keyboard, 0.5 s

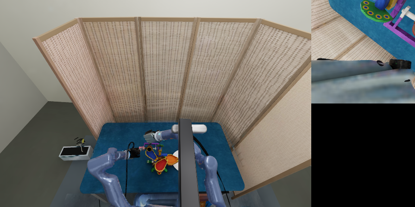R -3 906 549, 42 63 66, -74 66 -15, 67, tips -37 71 135, -34 156 133, -28 83 92, -42 84 79, -72 97 93. L -110 1020 491, 89 -15 43, -6 90 44, 28, tips 17 82 123, 15 133 126, 15 85 84, 29 85 71, 58 99 87. Camera 1302, 0 72 70, 100 0 0

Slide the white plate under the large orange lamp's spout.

R> d50 f28 w42 k1 e10 j8 z7 L> a19 f2 s10 z6
